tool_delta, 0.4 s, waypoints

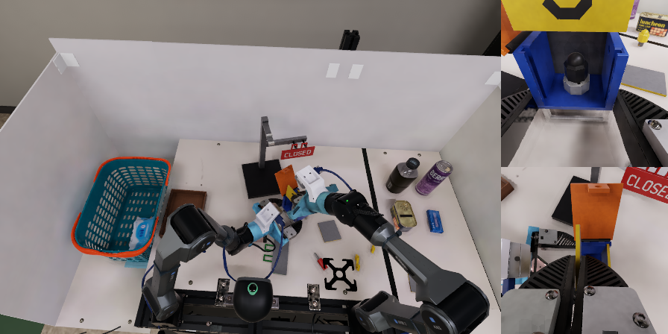R 154 778 428, -34 78 52, 83 -1 56, 5. L 142 908 438, 78 32 54, 57 0 -82, 80. Camera 952, 1 82 57, 100 -1 0

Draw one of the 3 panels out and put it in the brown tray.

R510498490503499501495 L500500500500500500459
